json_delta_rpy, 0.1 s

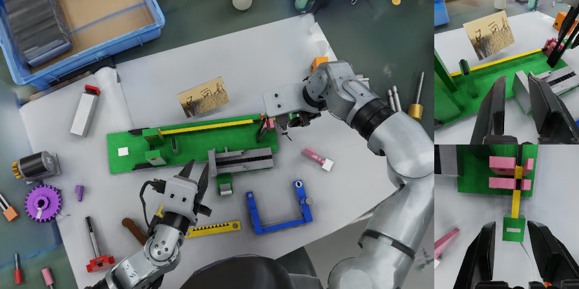R 302 -198 35, -4 27 -96, 99 -12 -8, 32. L 250 9 88, 74 -58 -35, -60 -80 7, 22. Camera 155 4 824, 17 -5 -98, -30 -95 0

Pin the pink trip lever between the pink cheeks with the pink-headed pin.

{"right": {"position": {"x": -0.2, "y": -1.8, "z": 6.5}, "rotation": {"roll": 0.1, "pitch": -0.1, "yaw": 0.2}}, "left": {"position": {"x": -0.6, "y": 2.0, "z": 1.0}, "rotation": {"roll": 1.3, "pitch": 0.9, "yaw": -0.8}, "grip": 0.32}}
